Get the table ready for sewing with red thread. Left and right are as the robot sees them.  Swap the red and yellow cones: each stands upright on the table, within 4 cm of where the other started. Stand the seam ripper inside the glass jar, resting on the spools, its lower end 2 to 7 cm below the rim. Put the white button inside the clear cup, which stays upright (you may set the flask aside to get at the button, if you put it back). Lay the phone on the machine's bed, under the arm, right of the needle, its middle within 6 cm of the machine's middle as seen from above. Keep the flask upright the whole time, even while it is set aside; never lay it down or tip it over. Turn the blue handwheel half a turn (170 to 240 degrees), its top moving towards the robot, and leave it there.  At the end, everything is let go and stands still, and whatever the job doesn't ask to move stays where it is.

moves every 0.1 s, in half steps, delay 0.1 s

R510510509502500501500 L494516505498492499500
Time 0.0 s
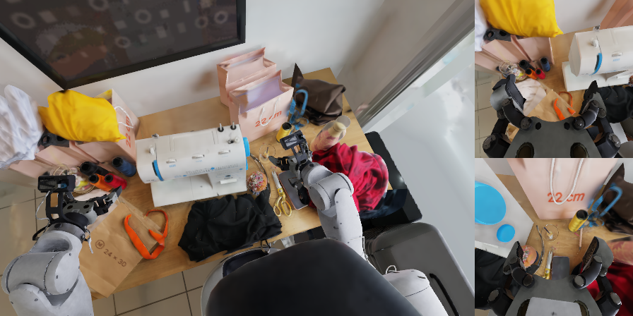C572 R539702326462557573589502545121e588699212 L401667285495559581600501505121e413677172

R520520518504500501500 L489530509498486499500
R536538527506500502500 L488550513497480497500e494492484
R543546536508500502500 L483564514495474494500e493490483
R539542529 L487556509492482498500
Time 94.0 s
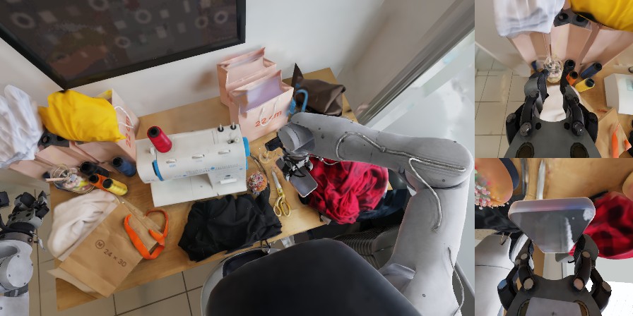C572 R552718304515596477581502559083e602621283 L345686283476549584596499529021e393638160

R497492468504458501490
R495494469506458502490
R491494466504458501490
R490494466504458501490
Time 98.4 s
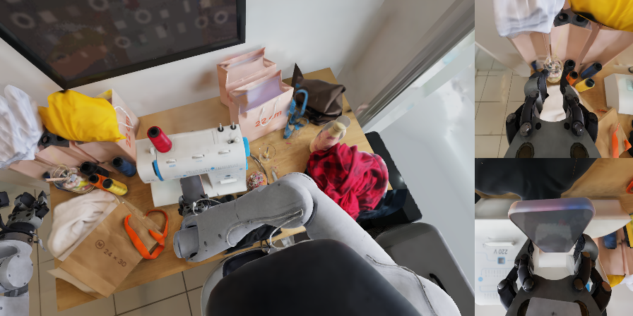C572 R458727285486579560402499478083e527630269 L345686283476549584596499529021e393638160

R498506512
R499506510
R497504510
R497504511
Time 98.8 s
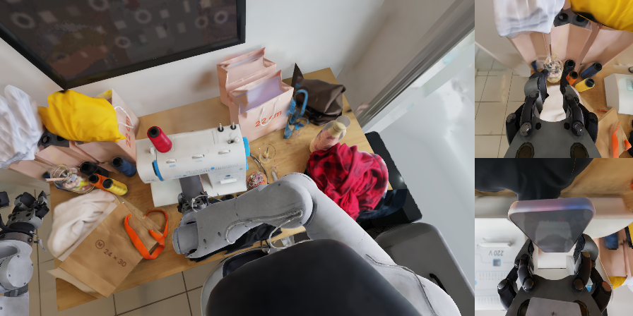C572 R458727288486579560402499478083e527631268 L345686283476549584596499529021e393638160

R499504504
R502504499
R501504496
R501504496
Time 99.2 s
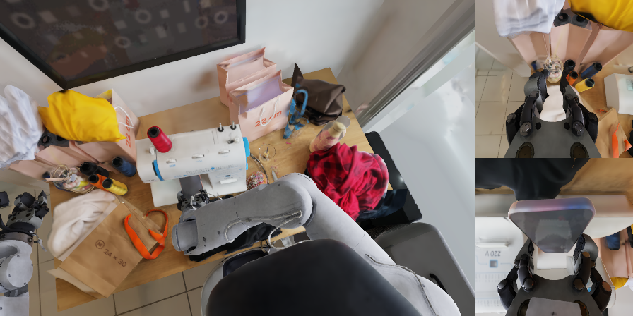C572 R457727289486579560402499478083e527631268 L345686283476549584596499529021e393638160

R501502496
R501502496
R501502496
hold
hold
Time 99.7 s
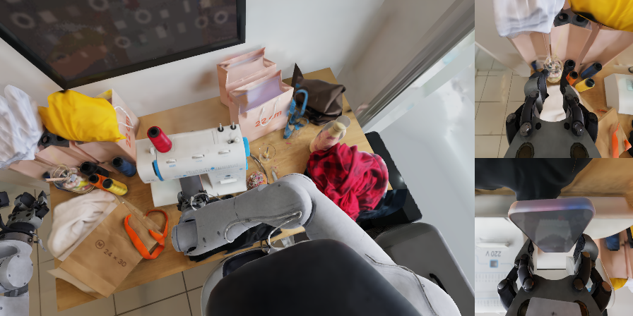C572 R457728289487579560402500478083e527631268 L345686283476549584596499529021e393638160

hold
R497502516
R495506532
R489504549
R487502548
R490498533
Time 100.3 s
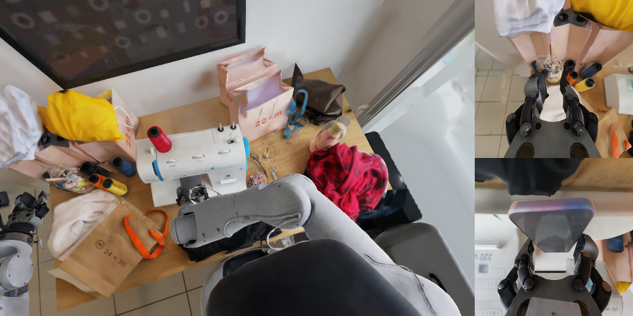C572 R456729295486579559403500478083e527632268 L345686283476549584596499529021e393638160

R491500524
R489502524
R490500526
R492500520
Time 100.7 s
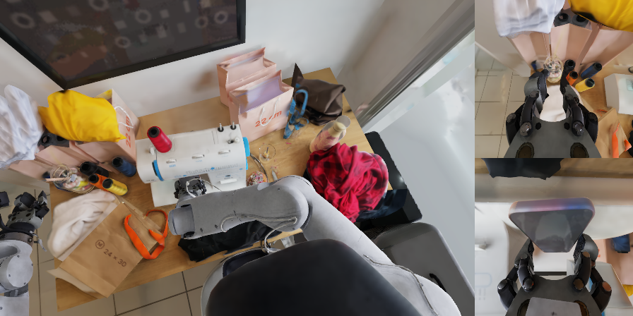C572 R453729300487579560402500478083e526633267 L345686283476549584596499529021e393638160

R493502517
R493502515
R494502513
R494504513
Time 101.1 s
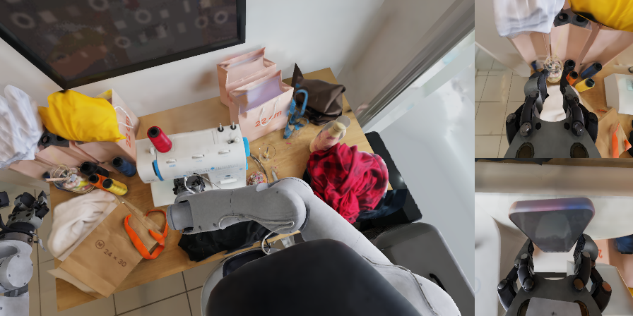C572 R452729304487579560402501478083e525634266 L345686283476549584596499529021e393638160

R494506513
R495504509
R497502503
hold
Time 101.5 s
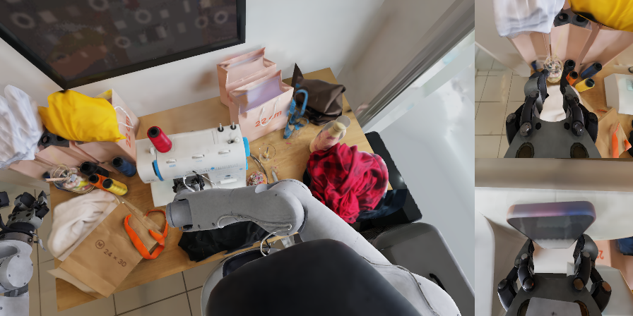C572 R452730305487579560402501478082e524635265 L345686283476549584596499529021e393638160

R498502501500500500514
R498502501500500500510
R498502499499500502509
hold
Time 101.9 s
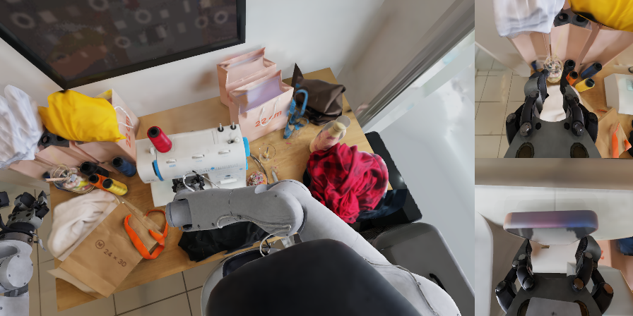C572 R452730306487579560402501478091e524635265 L345686283476549584596499529021e393638160

hold
hold
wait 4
R504484487
R509470469
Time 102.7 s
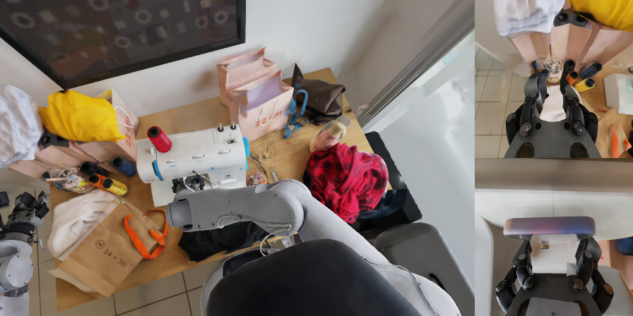C572 R452730305487579560402500478091e524634265 L345686283476549584596499529021e393638160

R514456446
R521448431
R516454440496500501500
R513462456493504502500
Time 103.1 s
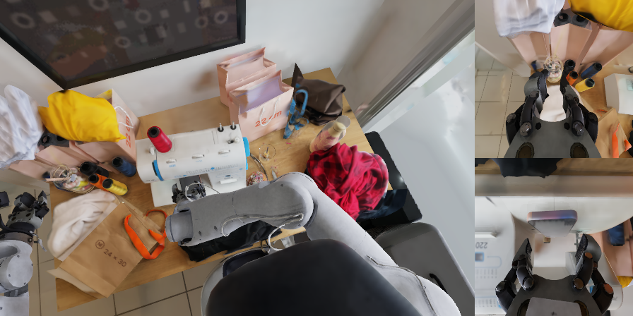C572 R454722294486579559402499479091e527628269 L345686283476549584596499529021e393638160

R514456473489512509500
R512448474481516515500e528448519
R511436484478520518500e537440522
R511428491480522519500
